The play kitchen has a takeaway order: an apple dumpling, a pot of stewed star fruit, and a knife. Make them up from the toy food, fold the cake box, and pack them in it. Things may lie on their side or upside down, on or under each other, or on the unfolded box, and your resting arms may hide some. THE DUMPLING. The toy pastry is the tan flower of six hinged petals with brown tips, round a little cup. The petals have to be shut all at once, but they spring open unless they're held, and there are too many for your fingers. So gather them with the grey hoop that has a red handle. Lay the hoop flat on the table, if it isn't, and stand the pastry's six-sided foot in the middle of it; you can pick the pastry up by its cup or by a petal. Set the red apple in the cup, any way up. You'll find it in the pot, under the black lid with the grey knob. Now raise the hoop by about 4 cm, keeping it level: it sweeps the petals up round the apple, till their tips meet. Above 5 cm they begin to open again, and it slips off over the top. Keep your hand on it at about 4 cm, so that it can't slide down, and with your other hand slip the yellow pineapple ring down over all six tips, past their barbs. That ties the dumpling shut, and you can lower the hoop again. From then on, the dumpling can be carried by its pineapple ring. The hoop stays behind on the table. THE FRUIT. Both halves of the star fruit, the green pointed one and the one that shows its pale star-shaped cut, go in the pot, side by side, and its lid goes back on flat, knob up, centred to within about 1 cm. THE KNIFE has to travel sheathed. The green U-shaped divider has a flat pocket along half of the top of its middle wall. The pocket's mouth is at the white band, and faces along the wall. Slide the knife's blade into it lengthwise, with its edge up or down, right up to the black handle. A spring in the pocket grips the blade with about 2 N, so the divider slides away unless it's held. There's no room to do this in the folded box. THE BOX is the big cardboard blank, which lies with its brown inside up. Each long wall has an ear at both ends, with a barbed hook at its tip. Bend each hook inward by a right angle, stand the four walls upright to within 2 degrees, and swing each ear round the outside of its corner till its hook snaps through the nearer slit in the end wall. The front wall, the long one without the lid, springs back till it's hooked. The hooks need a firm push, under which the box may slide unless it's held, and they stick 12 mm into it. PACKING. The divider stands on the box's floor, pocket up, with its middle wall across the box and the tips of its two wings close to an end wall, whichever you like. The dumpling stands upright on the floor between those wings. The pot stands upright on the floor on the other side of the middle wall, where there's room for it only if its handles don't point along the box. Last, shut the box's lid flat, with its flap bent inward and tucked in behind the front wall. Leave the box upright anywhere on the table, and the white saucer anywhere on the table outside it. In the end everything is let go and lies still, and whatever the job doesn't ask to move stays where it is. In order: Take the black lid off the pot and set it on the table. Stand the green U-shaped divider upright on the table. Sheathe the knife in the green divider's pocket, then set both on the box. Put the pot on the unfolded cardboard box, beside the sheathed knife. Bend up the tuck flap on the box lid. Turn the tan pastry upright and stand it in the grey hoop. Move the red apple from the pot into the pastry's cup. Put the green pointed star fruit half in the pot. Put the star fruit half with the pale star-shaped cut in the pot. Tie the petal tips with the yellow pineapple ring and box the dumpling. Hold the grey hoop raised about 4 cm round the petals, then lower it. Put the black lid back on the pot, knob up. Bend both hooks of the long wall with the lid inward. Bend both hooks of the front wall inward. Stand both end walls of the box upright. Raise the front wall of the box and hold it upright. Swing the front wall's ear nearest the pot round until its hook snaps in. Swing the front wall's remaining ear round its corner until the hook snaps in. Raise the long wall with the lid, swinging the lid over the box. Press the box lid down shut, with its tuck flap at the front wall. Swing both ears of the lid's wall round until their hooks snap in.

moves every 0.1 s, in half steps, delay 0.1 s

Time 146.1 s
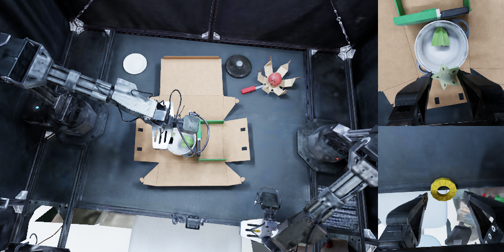C573 R562719226502600503599498489061 L488698302518598496490498401044

L506494496
L506494496
L506492496
L506492496
L503494497
L503494497
L506494496
L506492496
L503494497
L503494497
L506492496
L505494498
L503494497
L506492496
L503494497
L506494496
L506492496
L505492498
L507492498
L503494497
L505494498
L506492496
R498506499 L506492496
R495512496 L506492496
R495520496 L503494497
R497526497 L505494498
R498524499 L503494497
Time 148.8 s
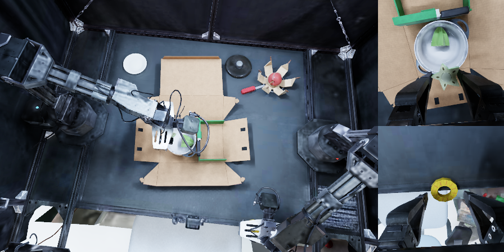C573 R561721226502600503599498489061 L488698302518598496490498401044

R499520502 L505492498
R501516503 L506492496
R501510503 L503494497
R503510503 L505494498
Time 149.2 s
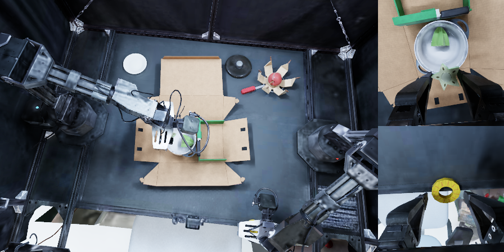C573 R561723225502600503599499489061 L488698302518598496490498401044

R502510505 L506492496
R502508505503502499460 L503494497
R502508505503500499460 L505492498
R503508503501500498460 L503494497
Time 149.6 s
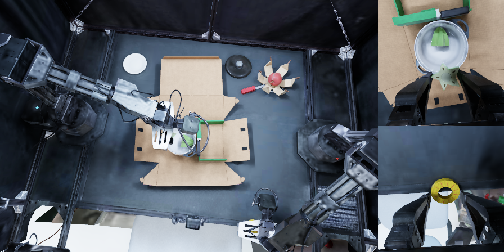C573 R560723225501600503599499489050 L488698302518598496490498401044

R502508505501500498460 L504492495
R503508503503500499460 L503494497
R502508505 L505494498
R502508505 L503494497
R502508505 L509524499
R503508503 L513554501
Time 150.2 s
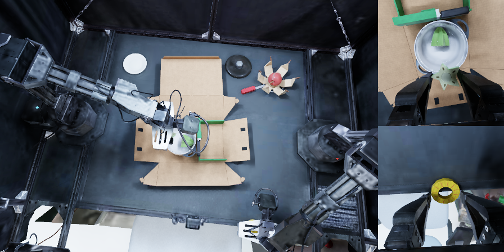C573 R561723225501600503599499489050 L488698302518598496490498401044

R502508505 L510564502
R503508503 L504554501
R503508503 L503544503
R503478503 L502530505
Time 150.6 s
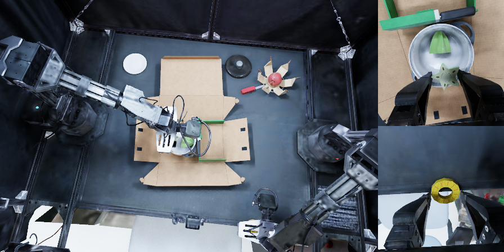C573 R561723225501600503599499489050 L490709301519598496489498401044

R503448503503502499490 L500522504
R500420500 L500516506
R498434499 L498510506
R499432497497506503490 L498508506
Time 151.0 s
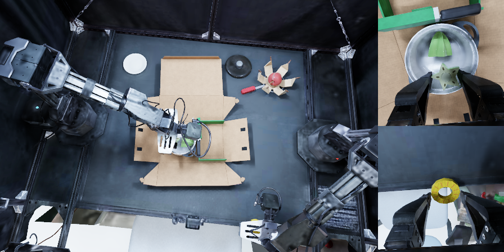C573 R561715226503600505599498488050 L491712301519598496489498401044

R499422497497510503490 L498508506
R497408497497514503490 L498508506
R497430497497510501490 L498504506
R500432500497510501490 L493504506
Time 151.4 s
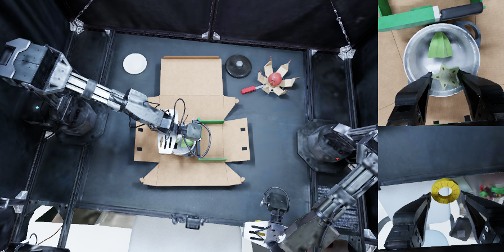C573 R561704226503600504598498482050 L491713301519598496489498401044

R502424501499514502490 L488504508
R501408503497516501490 L486502508
R499432502497510501490 L489498506
R505444526497512501490 L489496506
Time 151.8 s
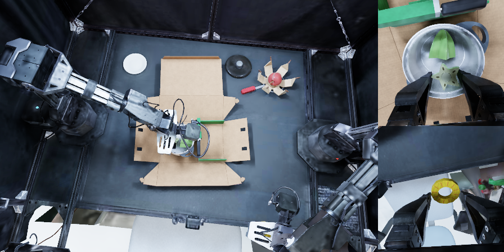C573 R561693226503600504597498474050 L489714301518598496489498401044

R507448548499518504490 L487496506
R510446564499522502490 L485496505
R513468578500520500490 L487496506
R516488586500518500490 L493494506
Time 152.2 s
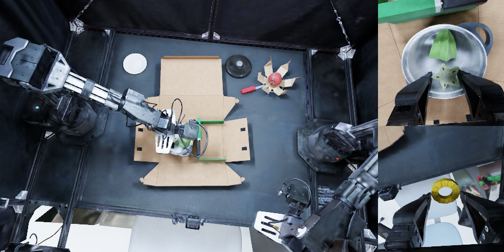C573 R563684233502600503594499466050 L488714302518598496489498401044

R517500588500518500490 L496496505
R512504563501512498490 L494496504
R513504561501512498490 L494496504
R516506569501512498490 L494496504
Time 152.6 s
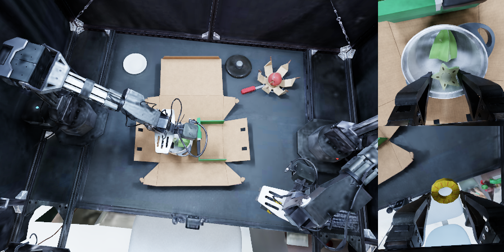C573 R565682246502600502590499457050 L488714302518598496489498401044

R518506582501516498490 L494496504
R512506563501512498490 L496494505
R513508561501510498490 L494494504501498498514
R516508569503510499490 L497494503501498498506
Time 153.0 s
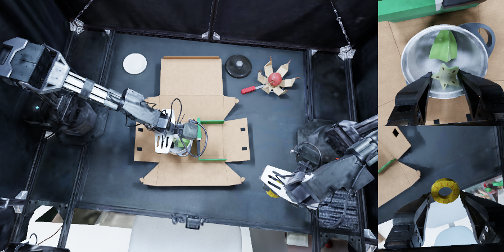C573 R568682257502600502586499450050 L488714302518598496489498401044

R517510584503516499490 L495496502
R512510563501512498490 L495496502
R515510561501510498490 L495496502
R518512569501510496490 L497494501
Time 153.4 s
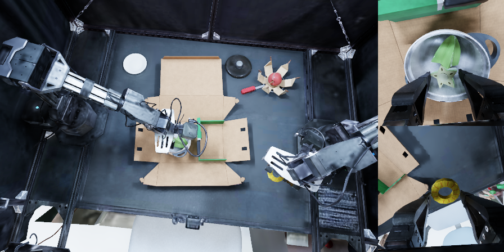C573 R570682269502600501582499443050 L488714302519598496490498401050

R519510583501514496490 L495494502
R513510561501512496490 L495494502
R515512560501512496490 L495464502
R519512567502510494490 L497434501
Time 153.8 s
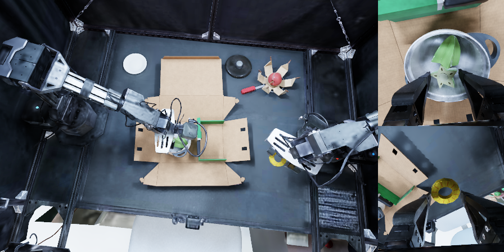C573 R572682280501600501578500438050 L487714302518598497490498401050

R519510583502514494490 L500410500
R515512561502512494490 L507426498
R517512562501512496490 L522440511500498494500
R518514569500512496490 L540446520501496492500
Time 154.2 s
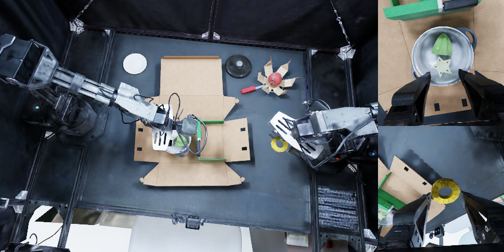C573 R575682292501600501574500432050 L487704302517598497491499400050

R519512583500516496490 L552442531500494489500
R515512560500512494490 L539458528501494492500
R516512558500512494490 L547474533502494490500
R518512565500510494490 L559488540502492490500
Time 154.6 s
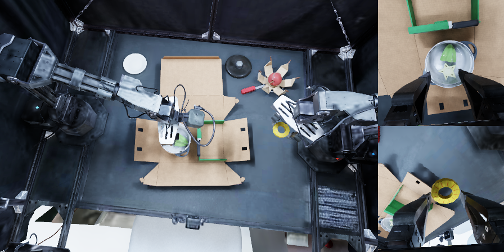C573 R577682303501600501568500427050 L493697306521598498494499400050

R523512580500516494490 L574490548501490487500
R515510560500512496490 L557492541502492490500
R515512560500512496490 L558488540502492490500
R517512567500512496490 L566488541502492488500
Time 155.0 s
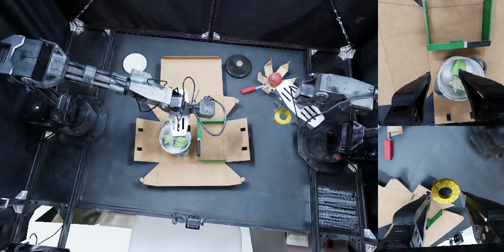C573 R580682315501600501563500422050 L504697314526597500500500400050

R520512581498516495490 L576488549501490486500
R515510561498512495490 L558488540502494488500
R511508560499510497490 L557486541502494488489
R508506568499510497490 L565486542502492488489
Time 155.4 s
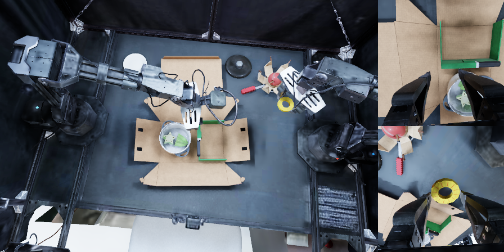C573 R583682325502600501557499418050 L513697320530595502505500400048

R513506582499516497490 L575484550501490486494
R510504564499512497490 L555484541502492490500
R510504564499512497490 L556484539502492490500
R509506570499512497490 L564482544502490488500
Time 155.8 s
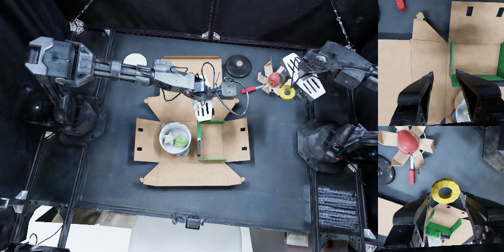C573 R586682336502600500551499414050 L522697327534594504510500401039

R514506585499514497490 L575484550501490486500
R510506564498510499490 L557482541502492488500
R511504565498510499490 L557482541502492488500
R510504573498512499490 L564478544503490486500
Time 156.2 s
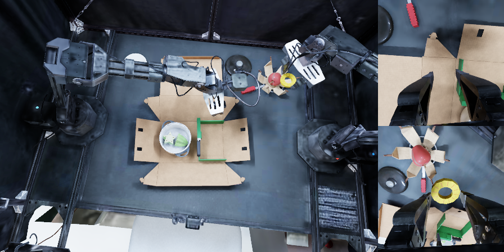C573 R588682347503600500544499410050 L532697333538592506515501401039

R514504585499516497490 L572480552501488486500
R511504565501512498490 L556476543501490487500
R508524550500508500490 L555476545502490488500
R509544544498506499490 L564474546503490486500
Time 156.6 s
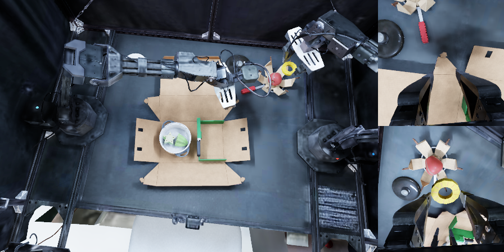C573 R590683358503600500537499407050 L543697340543590509520500402039

R509556544498508499490 L572476552503490486500
R509544533499506497490 L554474543502492488500
R507530516 L554478544502490488500
R507520505 L561480547504488484500
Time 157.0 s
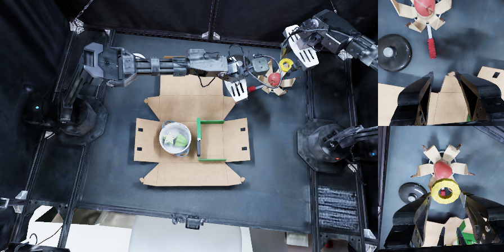C573 R590688365502600500534500406050 L553698347546588512525500403039

R506516500 L567484549502488484500
R506514500 L551478541503492486500
R506514500 L528492528502494490500
R508512501 L515500517502494490500
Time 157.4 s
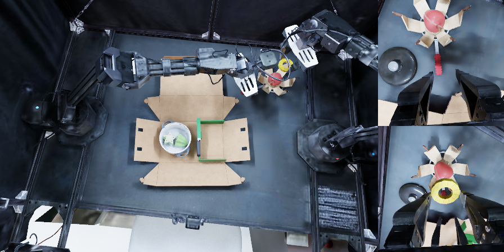C573 R590689365502600500534500406050 L561700353550586515531499405039

R506510500 L513506510504496491500
R504508500 L507510509503496493500
R504510500 L504506506502498494500
R504510501 L504502506502498494500
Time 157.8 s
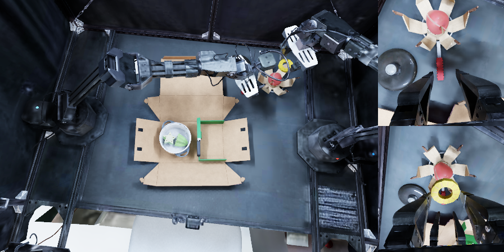C573 R591689365503600500534499406050 L563705354552584517533498406039

R504510500 L503498503
R504508500 L502496505
R504508500 L503494503502498494500
R504506501 L505494504502498494500
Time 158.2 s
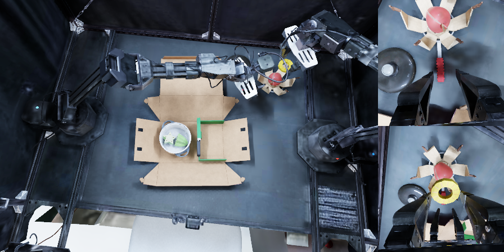C573 R591689365503600500534499406050 L563708355552583518534498406039

R504506501 L503490503
R504506501 L503484503
R504506501 L502482501
R503506499 L503478503
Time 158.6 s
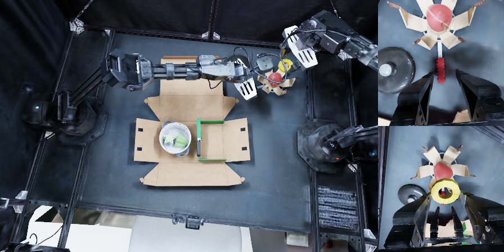C573 R591690365503600500534499406050 L564710355553583518535498406039

R504504501 L503478503
R503506499 L503476503
R504506501 L502478501
R504504501 L504476501
R502504501 L504478501
R503506499 L502478501
R502506501 L502478501
R504504501 L504476501
R502504501 L504476501
R502506501 L502476501
R503504499 L504476501
R502504501 L502476501
R503504499 L502476501
R502504501 L501476503
R504504501 L504476501
R503506499 L504476501
R504504501 L503474503
R504504501 L504474501
R502506501 L503476503
R502504501 L504474501
R503504499 L504474501
R503504499 L504476501
R503504499 L509502505502502494500
R503504499 L515532510502504494500
R502506501 L516550513501506496500
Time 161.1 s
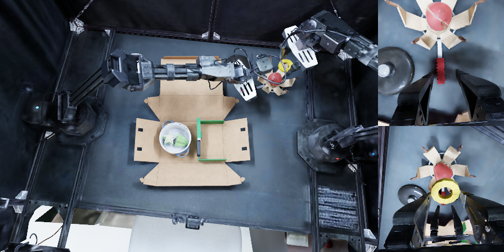C573 R591690365503600500534499406050 L564713355553583518534498406039

L516538519
R504504501 L520514521502502494500
L521498519502500494500
L514504518
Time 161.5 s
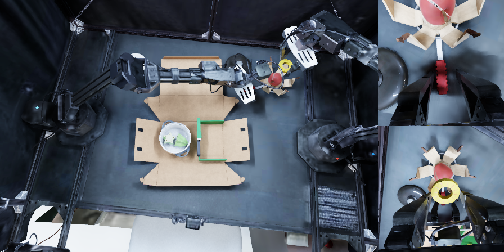C573 R591690365503600500534498406050 L567722356554582517532498405039

L506508517
L502512516
L497510514
L493510512
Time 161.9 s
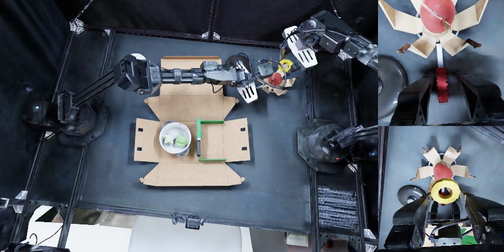C573 R591690365503600499534498406050 L570721357556581517532498405039

L491512512
L491512512
L491510512501498503460
L491510512501498503460
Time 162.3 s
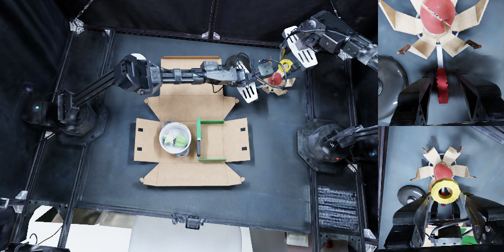C573 R591690365503600499534498406050 L570721358556581517532498405032

L493510502499500504474
L493510497499500504482
L492512493499500504482
L494510493499502502482
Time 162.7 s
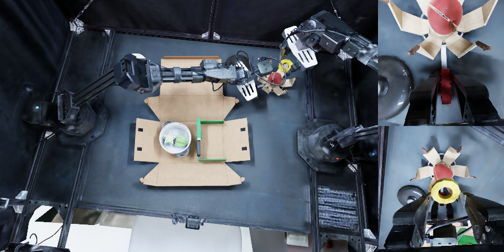C573 R591690365503600499534498406050 L569722359556581518533499405018

L494512493
L494510493
L491510495
L491512495
L493496495
L493482495
L494470493
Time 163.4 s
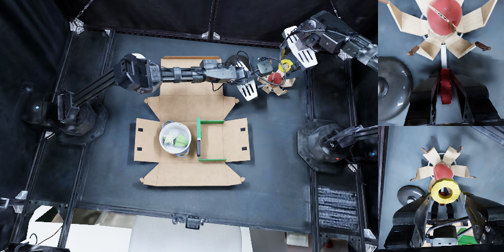C573 R591690365503600499534498406050 L570721359556581518532498405018

L495460496500500500490
L499448497
L501434496
L504422495502500494490
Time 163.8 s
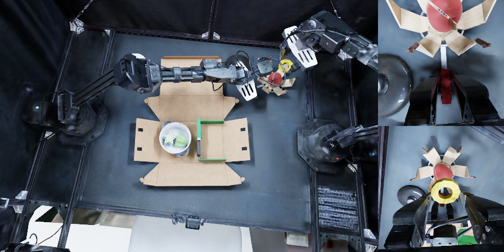C573 R591690365503600499534498406050 L568721359554582517532499405018

L510412497504500491490
L514400501504502489490
L516390502503502486490
L519396501504500484490
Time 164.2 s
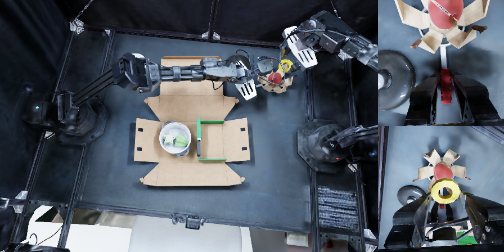C573 R591690365503600499534498406050 L566719359551584517533499406018

L519406501504500484490
L520412499504502484490
L518416498504502484490
L518416498504502484490
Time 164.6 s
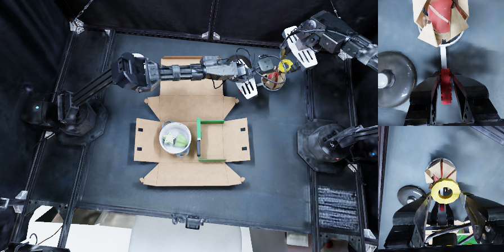C573 R591690365503600499534498406050 L567718359552584517533499406018

L517416500503502486490
L516422502503500486490
L515422499505500487490
L515424499505500487490
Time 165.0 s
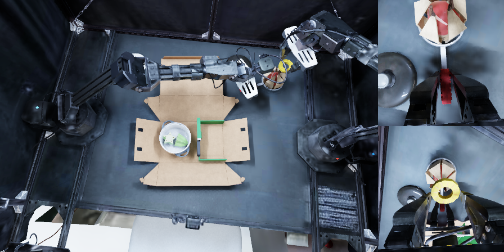C573 R591690365503600499534498406050 L567717359552584517533499406018

L517424500503502486490
L517424500503502486490
L515424499503502486490
L517424500503502486490
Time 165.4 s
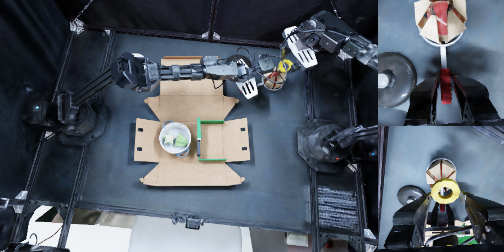C573 R591690365503600499534498406050 L567717359552584517533499406018

L517422500503502486490
L516426498503502486490
L514426501505502487490
L514426501505502487490
L514424501502500488490
L514426501502500488490
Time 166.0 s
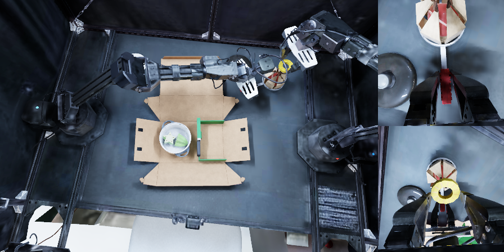C573 R591690365503600499534498406050 L567716359552583517533499406018

L514426501502500488490
L515428499505502487490
L514430501505502487490
L513430499502502488490
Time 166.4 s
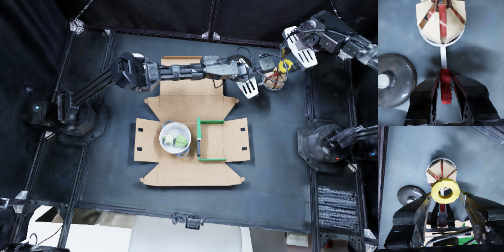C573 R591690365503600499534498406050 L567716359553583517533499406018

L513430501502500488490
L513430501504502489490
L513430501504502489490
L513430501504502489490
R498508499 L513422501504502489490
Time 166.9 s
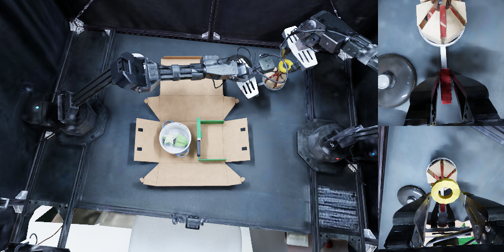C573 R591690365503600499534498406050 L567716359553583517533499406018

R496514500 L513416501504502489490
R493516502 L513412501502502488490
R491516501 L515410499503500486490
R493518502 L515406499503500486490
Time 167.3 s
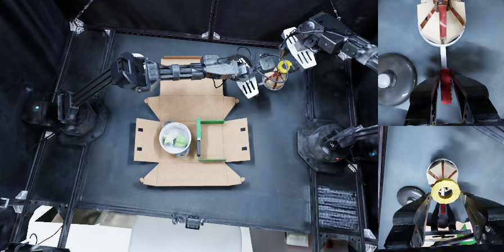C573 R591692365503600499534498406050 L567715358552584517533499405018

R489518500 L514404501503502486490
R489514500 L514406501503502486490
R492508499 L515414499505502487490
R494504498 L514420501505500487490
